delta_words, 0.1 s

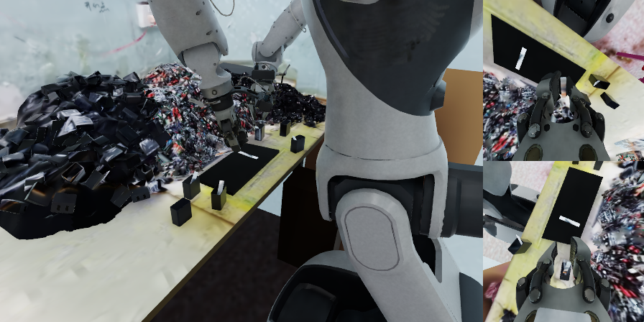R 53 367 903, -15 67 -73, -98 1 20, 23. L -13 365 698, 29 96 0, -3 1 -100, 9. Camera 472, 0 51 86, 100 0 0

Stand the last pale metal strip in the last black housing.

R left 4 down 6 near 22 tipaway 6 ccw 8 tipright 1 open 1 L left 21 up 12 near 24 ccw 7 tipright 6 close 9
